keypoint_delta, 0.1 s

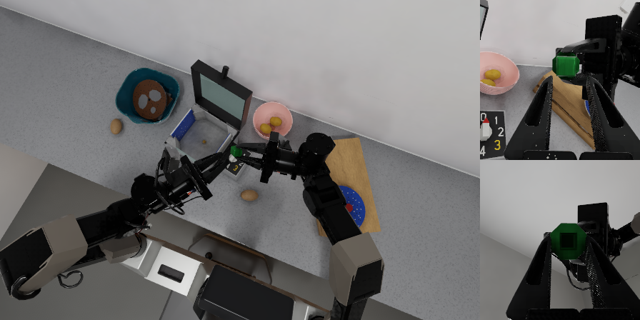R 1 579 165, -97 3 22, -13 74 -66, 30. L -47 572 142, 82 2 57, 49 -53 -69, 31. Camera 907, 0 97 24, 100 0 0

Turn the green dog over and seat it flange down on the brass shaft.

R500500500498508493501492507 L510504508503499496499503503
